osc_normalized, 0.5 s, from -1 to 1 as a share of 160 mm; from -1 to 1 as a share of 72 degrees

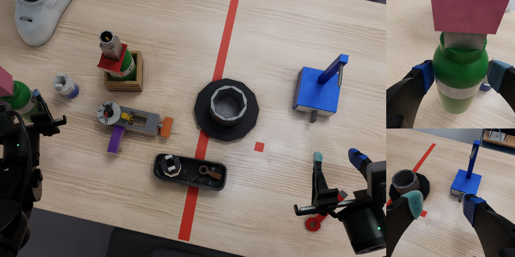R 245 -188 211, 83 30 -47, 33 -94 0, 47. L 261 364 115, 85 39 -37, 41 -91 -1, 54. Camera 128 11 821, 19 4 -98, 19 -98 0

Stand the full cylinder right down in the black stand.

[0.000, 0.000, 0.000, 0.000, 0.000, 0.000, -0.02, 0.042, -0.771, 0.183, -0.002, -0.004, -0.332, 0.73]
